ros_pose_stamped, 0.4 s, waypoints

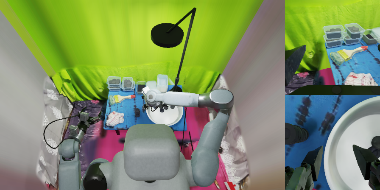R 495 -29 106, 29 6 -96, 45 -89 8, 48. L 423 327 248, 93 -26 -26, -27 -96 -1, 101. Camera -104 22 1216, 54 -1 -84, -3 -100 -1
right_pose: {position: {x: 0.4949, y: -0.0286, z: 0.1056}, orientation: {x: 0.961, y: 0.235, z: 0.147, w: 0.007}}
right_gripper: {position: 0.0479}
left_pose: {position: {x: 0.4226, y: 0.3274, z: 0.2479}, orientation: {x: 0.786, y: -0.111, z: 0.603, w: 0.081}}
left_gripper: {position: 0.1014}

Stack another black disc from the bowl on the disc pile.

right_pose: {position: {x: 0.5340, y: -0.1308, z: 0.0539}, orientation: {x: 0.943, y: 0.294, z: 0.142, w: 0.059}}
right_gripper: {position: 0.0483}
